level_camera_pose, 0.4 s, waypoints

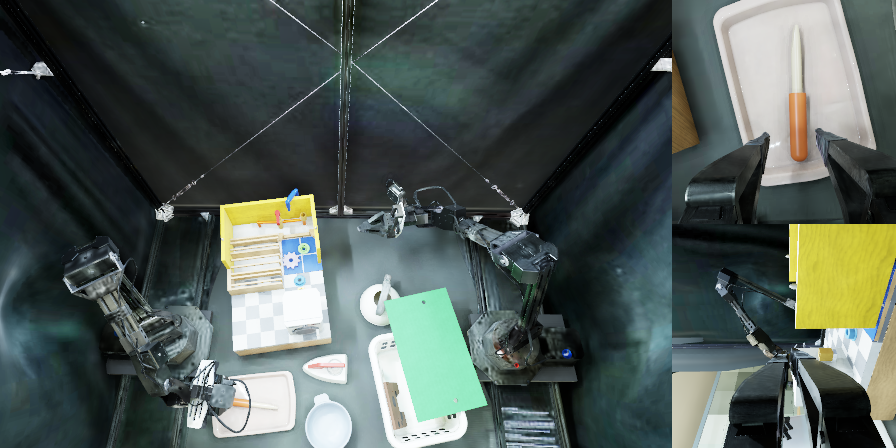R 74 1025 495, -99 -1 -15, -2 100 2, 0. L -274 1160 76, 49 87 -4, -11 1 -99, 36. Camera 1244, 0 90 44, 100 0 0
R519756374401499485498600502000 L431790269549587496489501401036

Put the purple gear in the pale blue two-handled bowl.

R519756374401499485499600502000 L432789268550586494489500401036
